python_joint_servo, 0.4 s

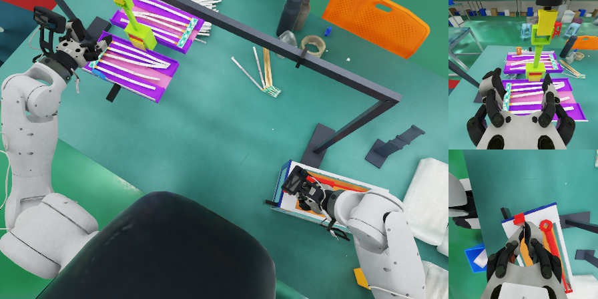R joints 155 27 -146 -114 -5 -37 72, 364 -153 220, 4 52 -85, 100 -8 -1, 0. L joints 101 -55 -138 -115 36 -13 -41, 430 554 358, 98 9 -20, 10 -100 1, 79. Camera 198 -7 982, 20 12 -97, 52 -85 0
right.servo_j([2.708, 0.480, -2.545, -1.996, -0.087, -0.650, 1.264])
right.gripper.move(0.000)
left.servo_j([1.769, -0.957, -2.411, -2.004, 0.635, -0.224, -0.709])
left.gripper.move(0.079)

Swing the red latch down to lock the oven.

right.servo_j([2.692, 0.542, -2.568, -2.025, -0.143, -0.585, 1.250])
